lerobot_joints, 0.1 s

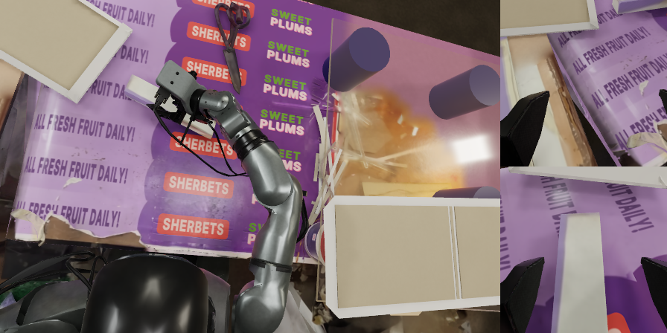R joints -101 -26 102 43 93 8 33, 397 61 59, 30 76 -58, 94 -35 3, 72. L joints 46 71 92 -5 -42 45 -84, 164 345 171, 70 -41 -59, -49 -87 2, 82. Camera 149 9 717, 16 -23 -96, 9 -97 25
{"right_j1.pos": -101.1, "right_j2.pos": -25.9, "right_j3.pos": 102.5, "right_j4.pos": 43.3, "right_j5.pos": 92.5, "right_j6.pos": 8.1, "right_j7.pos": 33.0, "right_grip.pos": 87, "left_j1.pos": 46.5, "left_j2.pos": 70.8, "left_j3.pos": 91.8, "left_j4.pos": -5.2, "left_j5.pos": -42.4, "left_j6.pos": 45.2, "left_j7.pos": -84.2, "left_grip.pos": 100}

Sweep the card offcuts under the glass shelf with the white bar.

{"right_j1.pos": -105.3, "right_j2.pos": -33.7, "right_j3.pos": 100.7, "right_j4.pos": 33.1, "right_j5.pos": 94.7, "right_j6.pos": 10.1, "right_j7.pos": 31.5, "right_grip.pos": 97, "left_j1.pos": 46.5, "left_j2.pos": 70.8, "left_j3.pos": 91.8, "left_j4.pos": -5.2, "left_j5.pos": -42.4, "left_j6.pos": 45.2, "left_j7.pos": -84.2, "left_grip.pos": 100}
